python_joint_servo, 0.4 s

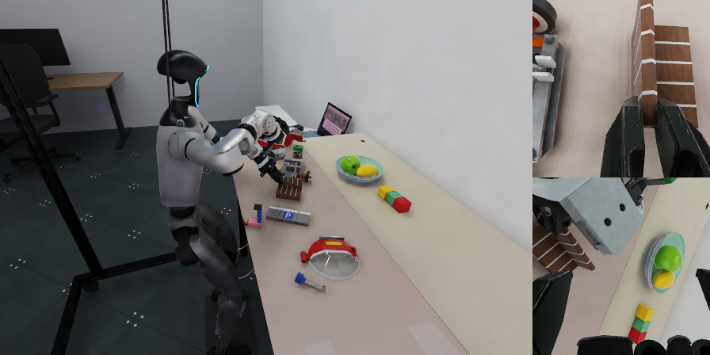R joints -91 -81 61 -28 20 18 51, 302 -63 211, 49 48 -73, 63 39 68, 81. L joints -48 15 -29 -8 -82 65 58, 317 -40 52, 60 -38 -70, -46 -88 8, 9. Camera 69 -845 587, 20 83 -53, 97 -23 0
right.servo_j([-1.595, -1.420, 1.058, -0.487, 0.341, 0.312, 0.892])
right.gripper.move(0.081)
left.servo_j([-0.844, 0.262, -0.511, -0.133, -1.436, 1.128, 1.011])
left.gripper.move(0.009)

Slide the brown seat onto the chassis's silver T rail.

left.servo_j([-0.945, 0.486, -0.258, -0.138, -1.588, 1.231, 0.733])
left.gripper.move(0.000)
